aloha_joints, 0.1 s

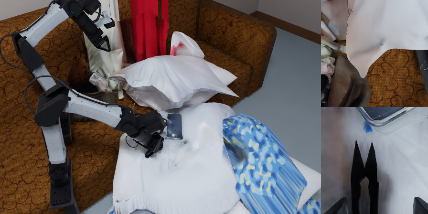R joints -4 95 61 -30 -19 -39, 387 -147 238, 44 30 -85, 62 -78 5, 52. L joints 28 77 99 -83 7 11, 256 293 465, 48 13 -87, 27 -96 1, 98. Camera 219 -908 1144, 18 72 -67, 97 -24 0
[0.497, 1.341, 1.731, -1.453, 0.117, 0.197, 1.00, -0.065, 1.653, 1.066, -0.516, -0.332, -0.673, 0.53]

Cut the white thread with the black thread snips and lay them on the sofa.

[0.497, 1.341, 1.731, -1.453, 0.117, 0.197, 1.00, -0.067, 1.655, 1.066, -0.520, -0.347, -0.677, 0.53]
